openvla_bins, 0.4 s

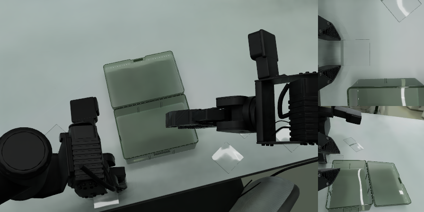R 37 27 734, -73 9 68, 69 10 72, 29. L -113 170 830, 0 39 92, 98 -17 7, 49. Camera 845, 0 -38 -93

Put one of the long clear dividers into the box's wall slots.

128 128 128 128 128 128 67 123 95 106 138 165 111 85
